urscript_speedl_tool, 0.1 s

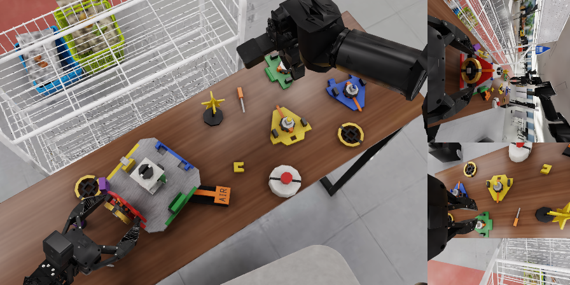R 195 973 565, 14 99 6, -44 0 90, 24. L -191 953 217, 56 33 76, 80 0 -60, 90. Camera 1089, 0 93 36, 100 0 0

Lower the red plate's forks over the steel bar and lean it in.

speedl(in_tool([0.000, 0.000, 0.000, 0.00, 0.00, 0.00]), a=5) # right
rq_move(195) # right
speedl(in_tool([-0.001, 0.002, 0.010, 0.02, -0.28, -0.01]), a=5) # left
rq_move(62) # left
